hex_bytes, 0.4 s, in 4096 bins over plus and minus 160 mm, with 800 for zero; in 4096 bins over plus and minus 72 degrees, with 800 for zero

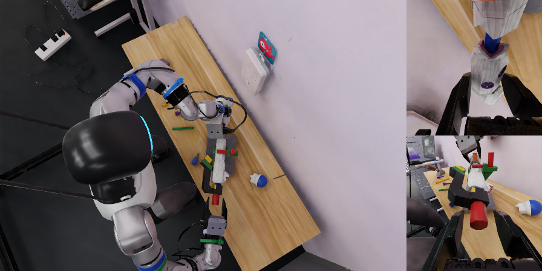R 41 966 53, 10 19 98, 99 4 -11, 42. L 69 946 351, 36 88 30, -93 35 11, 40. Camera 1067, 0 96 27, 100 0 0

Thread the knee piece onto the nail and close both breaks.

80581480B80780680B782800800800800800800FFF
